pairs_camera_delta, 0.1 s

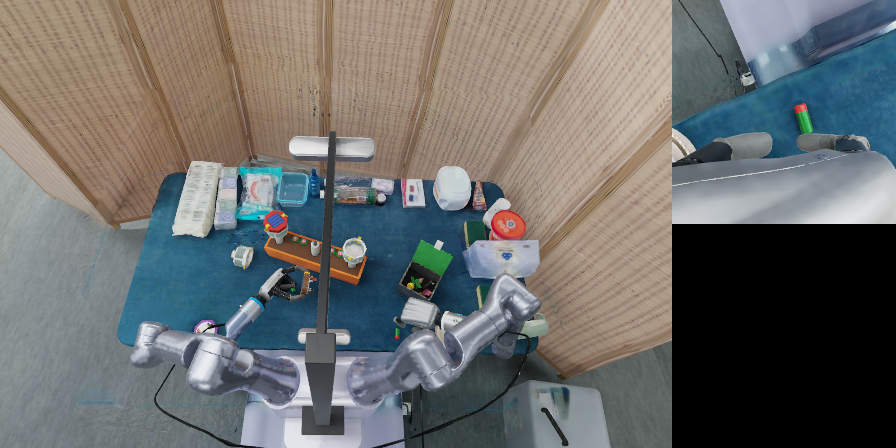R 232 332 1286, -17 72 68, -91 -38 17, 21, tips -11 101 115, -23 126 134, -28 82 85, -45 82 78, -63 85 72. L -103 192 1276, 99 0 -13, 8 -80 60, 73, tips -1 79 136, 12 145 149, 16 84 79, 34 89 74, 51 88 66. Camera 1331, 3 -52 -85

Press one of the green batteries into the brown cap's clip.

R: position x=-9 y=+3 z=+7 rotation rx=+0.6 ry=-1.8 rz=-4.0 grip=+7 thumb thumb_x=+0 thumb_y=+0 thumb_z=-1 index index_x=+0 index_y=-1 index_z=+0 middle middle_x=+0 middle_y=+0 middle_z=+0 little little_x=+0 little_y=+0 little_z=+0 | L: position x=+0 y=+0 z=+0 rotation rx=-0.1 ry=+0.1 rz=+0.1 grip=-46 thumb thumb_x=+0 thumb_y=-1 thumb_z=+0 index index_x=+0 index_y=+0 index_z=+0
